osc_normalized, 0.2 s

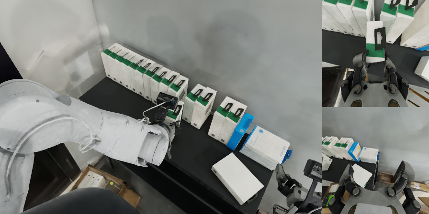R 557 -238 248, 95 14 -29, 15 -99 -1, 120. L 567 186 136, 80 18 -58, 22 -98 0, 36. Camera 163 -51 812, 51 36 -78, 58 -82 0

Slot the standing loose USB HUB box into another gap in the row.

[0.000, 0.000, 0.000, 0.000, 0.000, 0.000, -1.00, 0.011, 0.029, 0.000, 0.000, -0.006, -0.025, 0.60]
